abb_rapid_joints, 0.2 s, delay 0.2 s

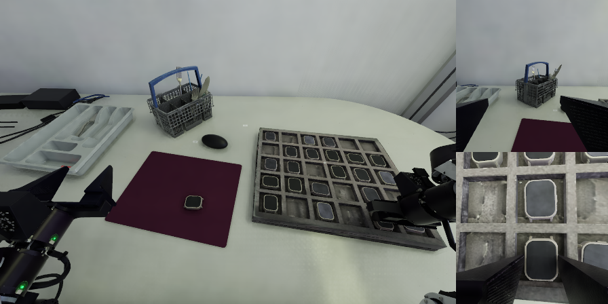R joints -26 79 33 -31 -5 -17, 215 -386 39, 20 -4 -98, -15 -99 1, 39. L joints 3 0 0 -1 1 -1, 241 296 202, 100 1 -4, 1 -100 2, 88. Camera 32 8 481, 69 1 -73, 1 -100 -1
T_ROB_R: MoveAbsJ [-26.0,79.0,32.7,-30.6,-4.5,-17.2], vmax, fine, tool0;
T_ROB_R: g_MoveTo 38.6;
T_ROB_L: MoveAbsJ [3.3,-0.2,0.1,-1.0,0.8,-1.0], vmax, fine, tool0;
T_ROB_L: g_MoveTo 87.8;

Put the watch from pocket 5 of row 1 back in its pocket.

T_ROB_R: MoveAbsJ [-26.2,78.3,33.6,-32.4,-5.0,-17.3], vmax, fine, tool0;
T_ROB_R: g_MoveTo 53.6;
